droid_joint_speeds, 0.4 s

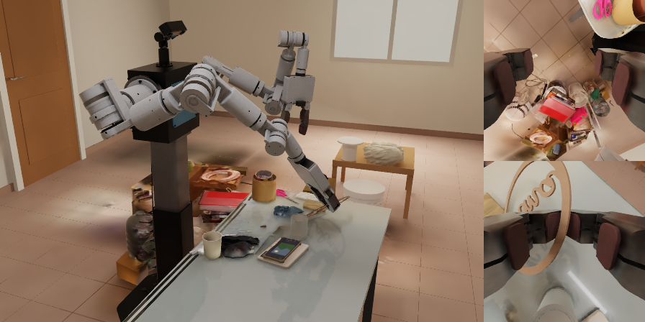R joints -152 -90 -67 75 1 16 -40, 722 -13 95, 42 40 -82, 68 -73 0, 12. L joints -150 -73 112 -106 -71 149 -22, 438 444 249, -8 -2 -100, -67 -74 7, 102. Camera 939 -1681 895, -32 88 -34, 94 34 0

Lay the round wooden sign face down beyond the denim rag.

[-0.32, 0.07, -0.09, -0.09, 0.32, -0.23, -0.41, 0.88, 0.00, 0.00, 0.00, 0.00, 0.00, 0.00, 0.00, 0.00]
